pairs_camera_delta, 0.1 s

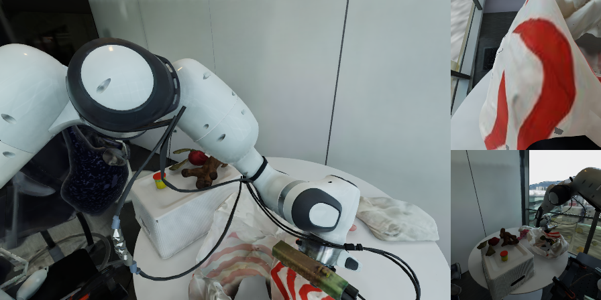R 147 396 493, -35 94 0, -69 -25 67, 45. Camera 605, -8 -90 -43

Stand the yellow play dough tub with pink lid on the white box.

position x=+0 y=-3 z=+0 rotation rx=+0.5 ry=-0.1 rz=+0.1 grip=-40
